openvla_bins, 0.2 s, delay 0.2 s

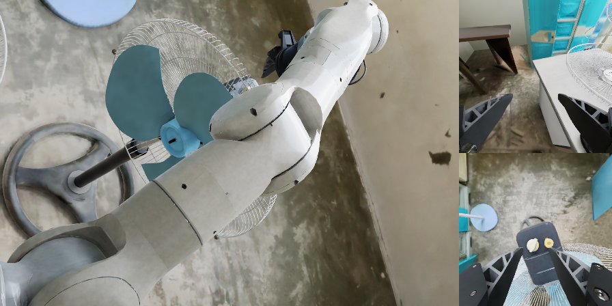R 71 -132 1111, -46 24 85, 21 96 -16, 47. L -900 -169 741, -29 -60 74, 82 25 52, 82. Camera 1150, 55 -28 -79

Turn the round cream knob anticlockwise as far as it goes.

129 128 128 128 129 129 154 128 128 128 128 128 128 255
